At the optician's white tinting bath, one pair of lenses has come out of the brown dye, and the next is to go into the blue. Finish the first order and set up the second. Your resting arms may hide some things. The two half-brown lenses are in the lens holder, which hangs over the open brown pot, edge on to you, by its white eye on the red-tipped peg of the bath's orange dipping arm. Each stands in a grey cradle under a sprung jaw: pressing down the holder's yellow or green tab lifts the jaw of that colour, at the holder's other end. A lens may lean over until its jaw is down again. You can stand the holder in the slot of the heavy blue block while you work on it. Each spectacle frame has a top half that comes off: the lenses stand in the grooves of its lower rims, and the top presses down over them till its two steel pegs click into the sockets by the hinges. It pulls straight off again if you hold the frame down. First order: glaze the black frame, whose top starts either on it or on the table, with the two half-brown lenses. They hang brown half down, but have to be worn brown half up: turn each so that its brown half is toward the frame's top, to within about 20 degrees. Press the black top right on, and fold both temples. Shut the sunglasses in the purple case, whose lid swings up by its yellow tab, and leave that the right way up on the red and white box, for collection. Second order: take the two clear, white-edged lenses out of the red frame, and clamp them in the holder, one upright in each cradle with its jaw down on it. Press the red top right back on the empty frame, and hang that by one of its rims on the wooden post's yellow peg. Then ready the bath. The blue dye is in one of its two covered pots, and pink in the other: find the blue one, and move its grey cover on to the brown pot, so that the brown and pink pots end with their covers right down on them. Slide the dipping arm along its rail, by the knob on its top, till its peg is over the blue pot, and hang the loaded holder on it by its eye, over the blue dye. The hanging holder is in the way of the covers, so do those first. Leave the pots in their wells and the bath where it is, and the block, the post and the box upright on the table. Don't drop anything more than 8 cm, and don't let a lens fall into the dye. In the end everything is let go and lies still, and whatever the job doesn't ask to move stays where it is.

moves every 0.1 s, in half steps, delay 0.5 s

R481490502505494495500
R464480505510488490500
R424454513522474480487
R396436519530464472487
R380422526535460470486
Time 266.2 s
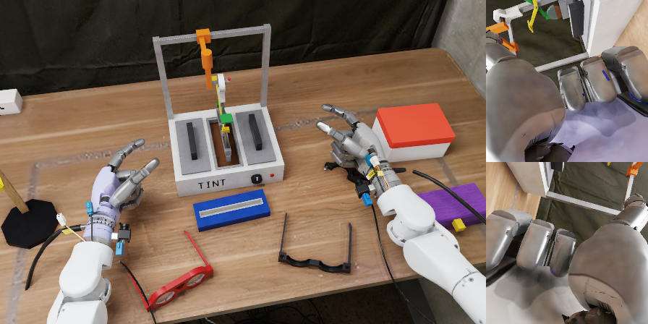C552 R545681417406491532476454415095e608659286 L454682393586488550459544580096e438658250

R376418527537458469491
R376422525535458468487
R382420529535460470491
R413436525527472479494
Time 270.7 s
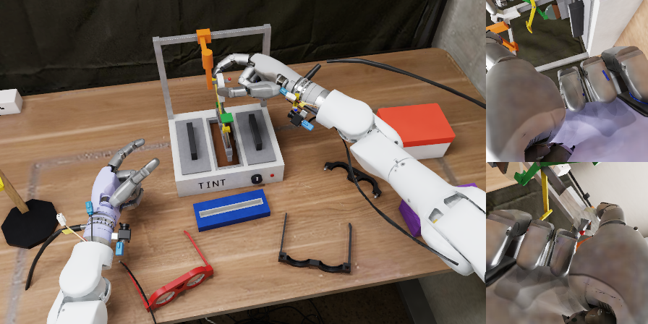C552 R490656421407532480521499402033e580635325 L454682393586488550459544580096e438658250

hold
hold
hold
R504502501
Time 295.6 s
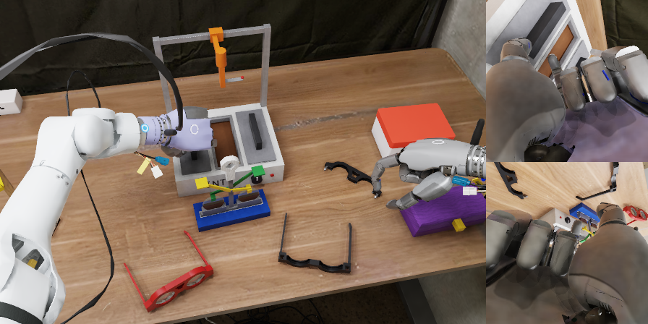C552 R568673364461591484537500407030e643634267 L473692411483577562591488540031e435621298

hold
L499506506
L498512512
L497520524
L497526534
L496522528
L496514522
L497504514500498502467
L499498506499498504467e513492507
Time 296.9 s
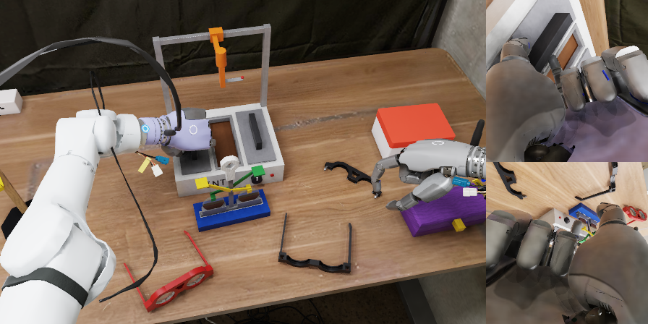C552 R568673364461591484537500407030e643634267 L472698416484577561591487540021e450617307

L499498504e492502498
L506496501501496494491e479508492
L506498501499496494491e479506492
L504498501e484500497
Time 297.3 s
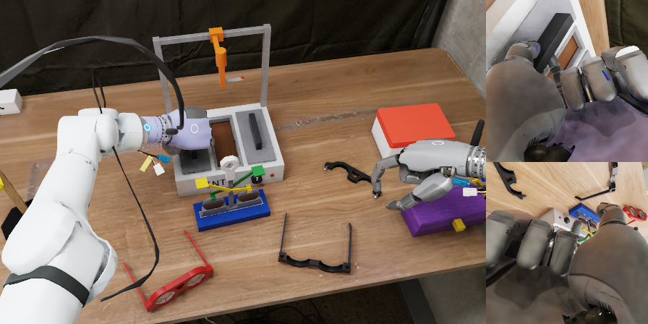C552 R568673364461591484537500407030e643634267 L472698416483577561591488540012e451616307

Le488496498
L500488500e492500498
L500478502500502500491e488496498
L502458500e469498492
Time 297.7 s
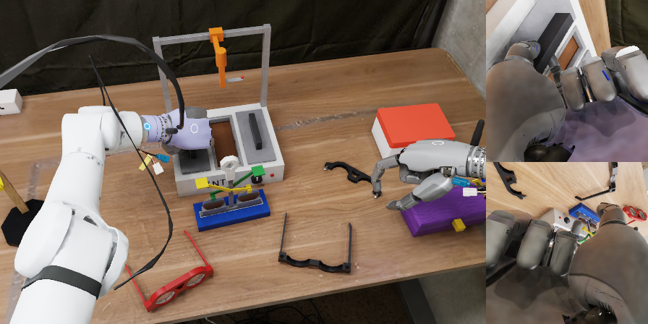C552 R568673364461591484537500407031e643634267 L472698417482577561591489541012e453616308

L505448497
L505464497
L509492494
L510506492
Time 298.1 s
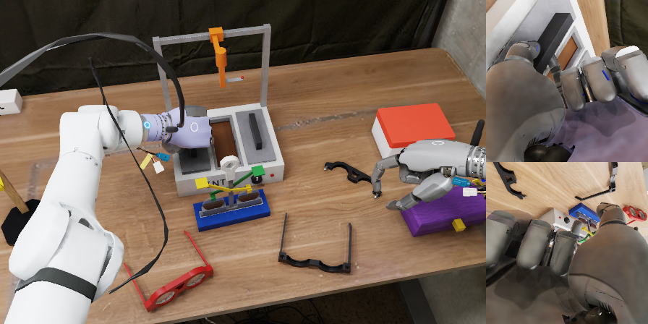C552 R568673364461591484537500407031e643634267 L472697417482577561591489541012e451616307

L507506493
L507506493
L507506493
L505504495
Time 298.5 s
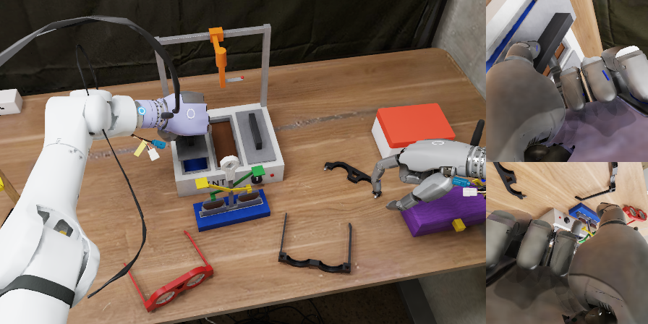C552 R568673364461591484537500407031e643634267 L471688418482576562591489540012e445616305

L503502496
hold
hold
hold
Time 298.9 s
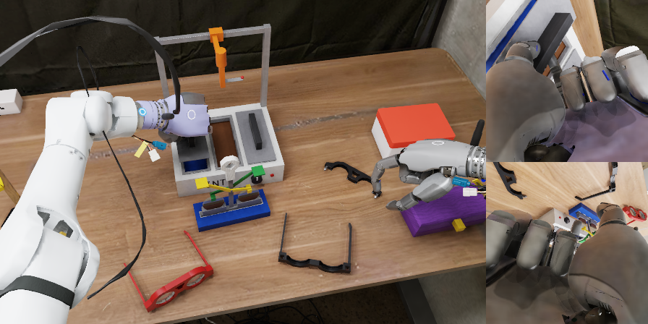C552 R568673364461591484537500407031e643634267 L472689417482577561591489540012e445617305

hold
L518504504500502498491
L534506505
L569510510501504496491
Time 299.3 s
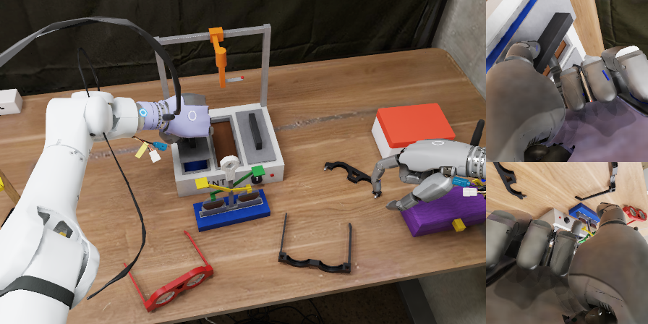C552 R568673364461591484537500407031e643634267 L472689417483577561591489540012e445617305

L593514513502504492491
L584512509501504494491
L558508506
L524516505e551476519
L509524504e550480516
L496530501e535490509
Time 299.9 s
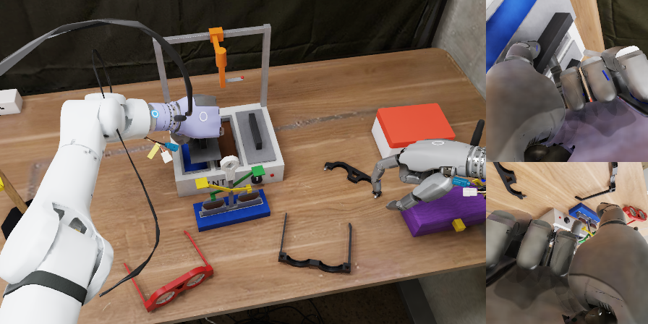C552 R568673364461591484537500407031e643634267 L481691418485578561591486539012e450617307

L496528497501498504491
L500514498
L502506498
hold
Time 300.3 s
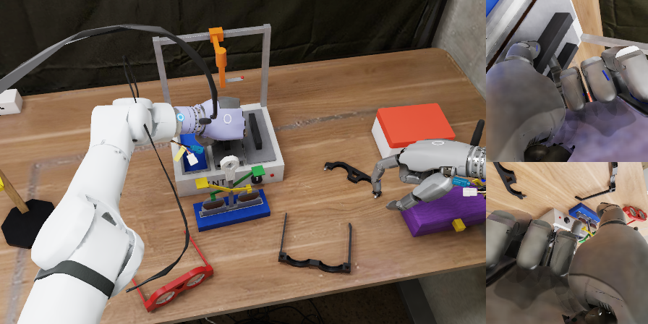C552 R568673364461591484537500407031e643634267 L491695419488578562591483538012e459616309

hold
hold
hold
L502504500500502498524
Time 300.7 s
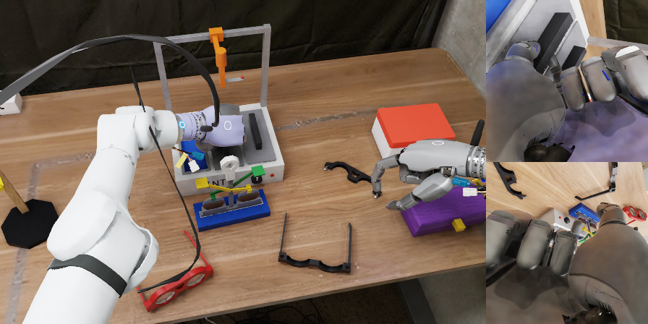C552 R568673364461591484537500407031e643634267 L491698419487577562591485538012e462615310

L502504498502500498524
L502502498500500500515
hold
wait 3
L501474484500502500500
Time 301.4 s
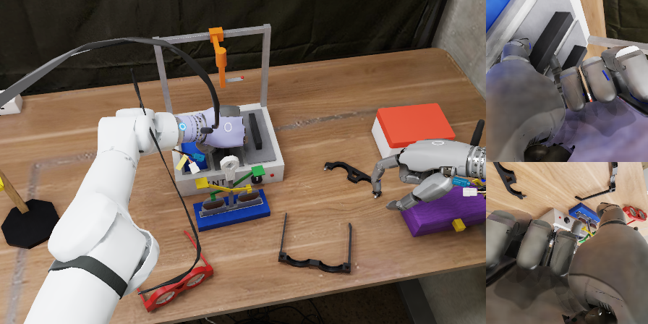C552 R568673364461591484537500407031e643634267 L491699419487577563591484538028e462616310

L505450468498504500500
L501456467e405536458
L502478482e459514479
L503496495
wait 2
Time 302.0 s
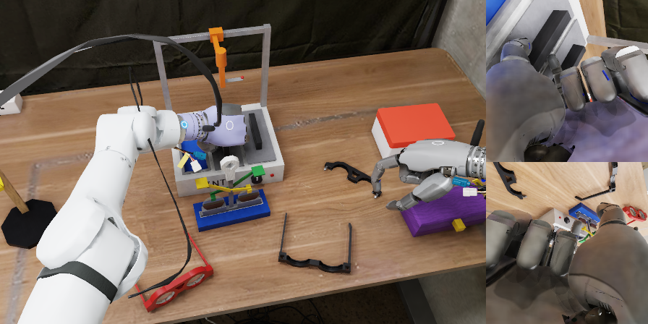C552 R568673364461591484537500407031e643634267 L491695417487578562591485538029e456618308

hold
hold
R488494508509494496500 L486494491495492493500
R476488517516490493500 L472484480490486488500
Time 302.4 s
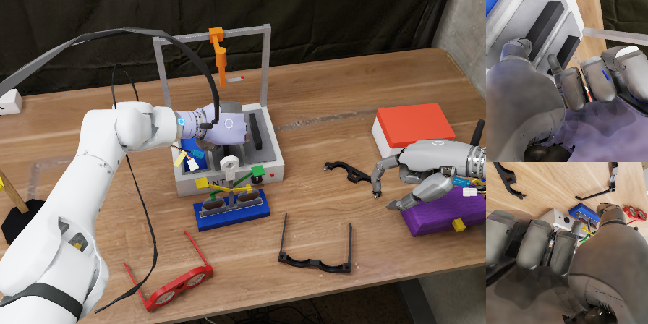C552 R568673364461591484537500407031e643634267 L492692415488577562592484537029e446621303

R448472536531480486500 L439462459481474476500
R426462552547472479500 L420444445472464466500
R411450557554468476500 L408440440471460463500
R406448558554466476500 L413444437472462466500
R404448558554466476500 L421454426474464466500
R406448558554466476500 L423462419476464466500
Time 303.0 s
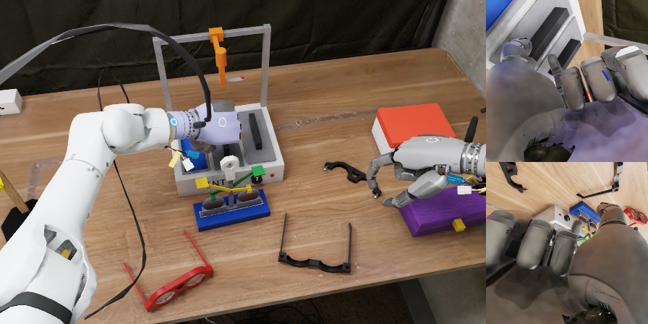C552 R565672366466593490542505409031e643634270 L488690412489582557587481545029e442623300

R404446558554466476505 L426476405474462468500
R402446557554466476505 L426482395474462468500e449538373
R402446557554464476500 L431492379474464468500e447526352
R404446558554466476500 L432504365471464472500
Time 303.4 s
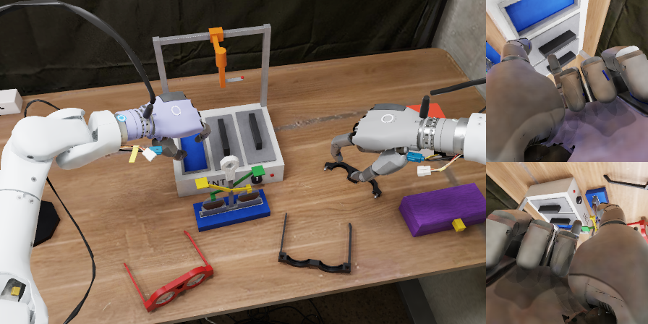C552 R547664379484596524566528430031e638633287 L470678397499594534563474573029e428631284

R406446558553466478500 L441510361473466472500
R405446554553466478500 L444512366475468472500
R409450555552468476500 L447512371475470474500
R407450554552466474500 L448510375476470477500
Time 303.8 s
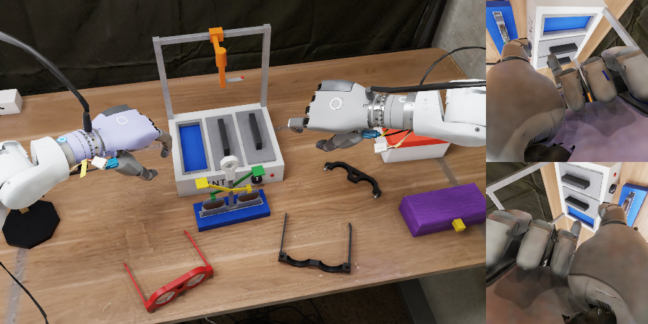C552 R529656391491582556585535462034e629632303 L456671377516597518535477591029e420638261

R409452553552466476500 L460508406483478484500
R410454551550468478500 L472506437488484487500
R433468537536478483500 L486502470495492493500
R454478523523486488500 L492500490
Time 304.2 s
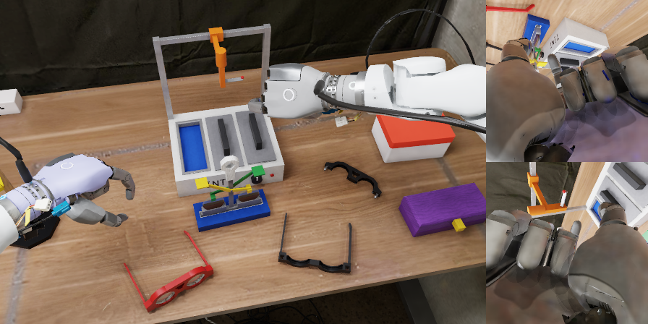C552 R512647403487557581596528495034e617628317 L446672351534594506510490599029e415640233

R479488512511494494500
R491492504
R498496502
R498494502
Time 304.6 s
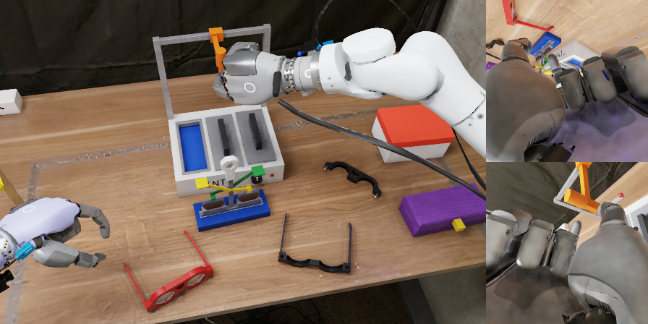C552 R496639413476530592597509522034e609622327 L440673338542591502498499600029e417638217

R497494504
R497494504
R500496502
hold
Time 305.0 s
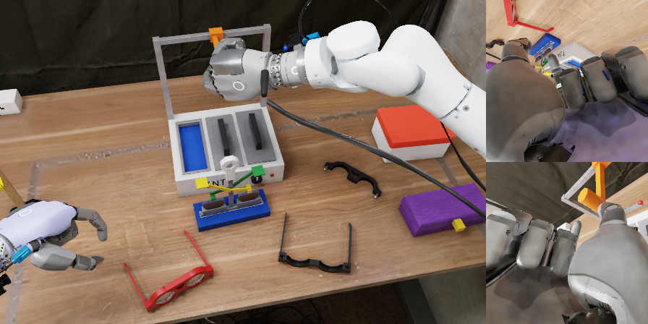C552 R493638414474526593597506525034e606619329 L440673338542591502498499600029e417638216

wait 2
R498502510
R496502518
R494506531
R493508543498500498500
R494508538
R496504528
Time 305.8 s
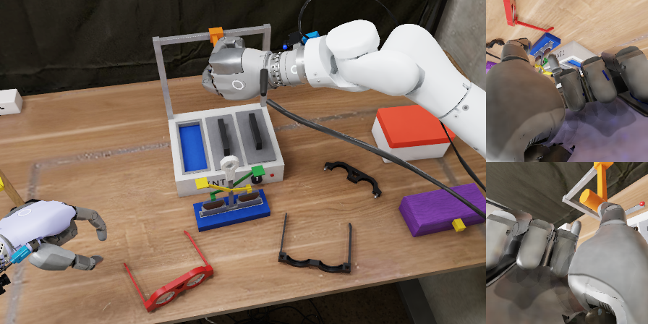C552 R493637415474526593597506525034e606619329 L440673338542591502497499600029e417639216

R497502514500500500464
R499502504500500500464
R498500500500500500486
R498500500500500500486
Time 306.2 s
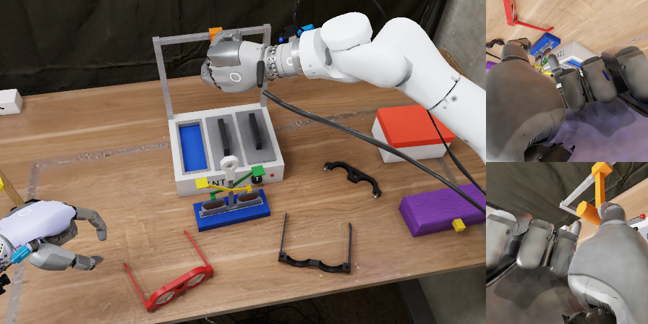C552 R492639422475526593597505525034e602617331 L440673338542591502497499600029e417639216

R498500500500500500486
hold
hold
hold
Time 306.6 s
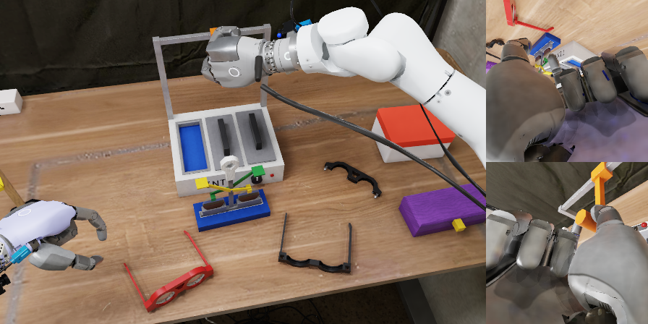C552 R492639424475526593597505525018e600616332 L440673338542591502497499600029e417639216

hold
R492500498
R484500497
R469500494
R457500491
R449500489
R447500489
R447500489
R447500489
R447500489
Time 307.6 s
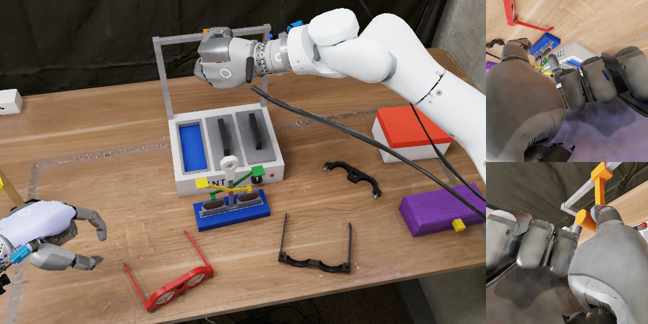C552 R486639423475526593597505525018e596617333 L440673338542591502497499600029e417639216

R449500489
R463500492
R475500495
R488500498
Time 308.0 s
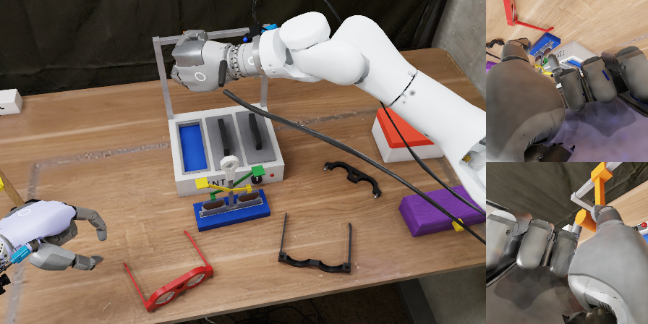C552 R475639421475526593597505525018e589616334 L440673338542591502497499600029e417639216

R496500499
hold
hold
hold
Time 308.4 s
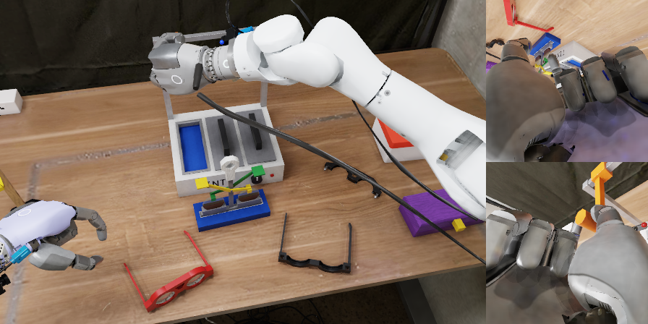C552 R468639419475526593597505525018e583616335 L440673338542591502497499600029e417639216

hold
R500500500500500500528 L515510515500496498500
R500500500500500500528 L530518533501492496500
R509492467500500500519 L568538567504486493500
R520482435 L595552595504482489500
R525496446493502505500 L617560606505482485496
R529512477484506509500 L620558611508480483500
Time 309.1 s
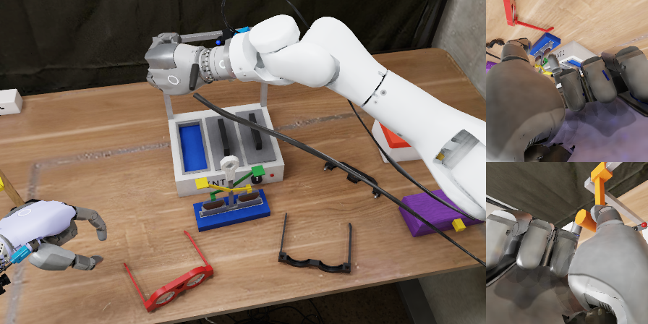C552 R467639419475526593597505525019e582616335 L440673338542591503497499600029e418639217

R555534491468518516496 L618556610508480483500
R574542487456524524500 L615558607505480485500
R587550485450528526494 L588540579504486489500
R590552488449530528500 L562524554502492492500
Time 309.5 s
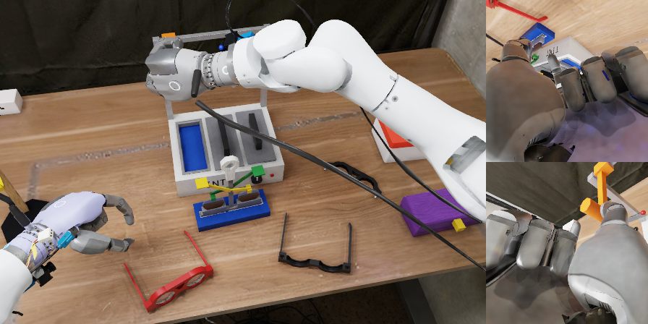C552 R469636412475527593597506525040e586618334 L452682352546588510484497599029e424648222

R588550488449530528495 L525510528e512504523
R586552487447530528500 L510502512
R577552483447528528495
R573554484447530528500e531544451
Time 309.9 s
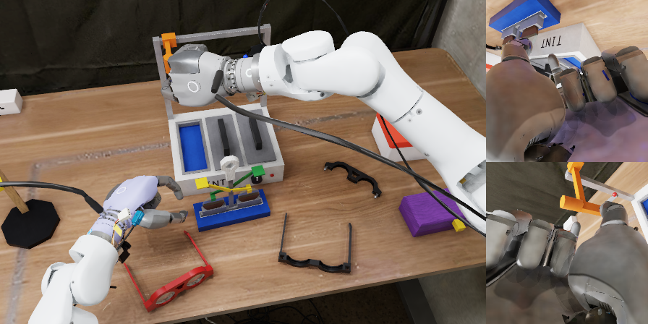C552 R481643407481550585596526506036e592628328 L475695375553582522468495595028e439660235

R561554482447530528495e525544450
R557558481448530524500
R544556474448528526495
R534554472447528528500
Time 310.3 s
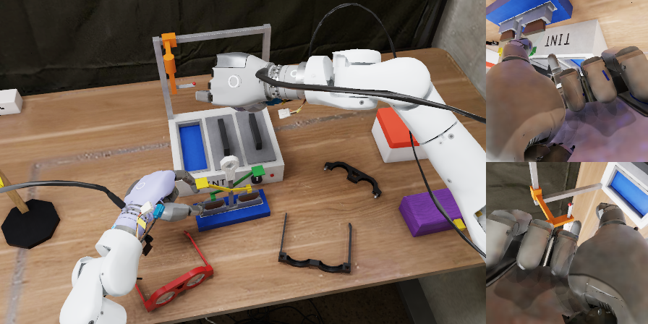C552 R494650404483572568589541479029e598638320 L478697378554581523466496594028e442662239

R523556470448528526495
R517558469448528526500
R509554465447528528500
R507552465447528528500
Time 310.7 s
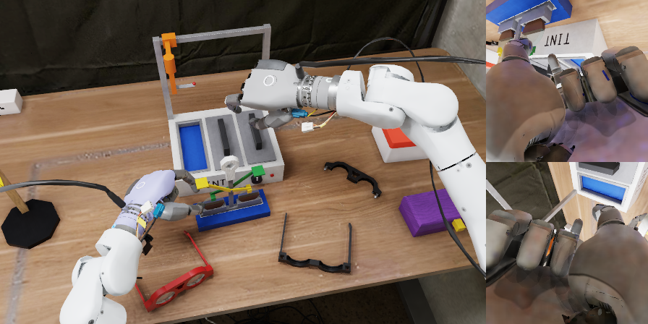C552 R504659400478588541573543446020e601646311 L478697378554581523466496594028e442662239

R506550462448528526495
R505550464450526524495
R504538472463518519500
R504526480475512511500
